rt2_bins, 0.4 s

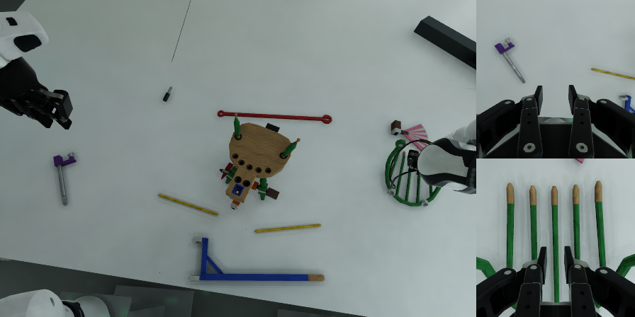R 539 -494 39, 16 -4 -99, -27 -96 0, 22. L 391 417 312, 0 0 -100, 5 -100 0, 38. Camera 140 8 756, 45 5 -89, 14 -99 1

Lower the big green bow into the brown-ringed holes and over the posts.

0 130 128 120 128 128 128 189 128 128 128 128 128 128 146
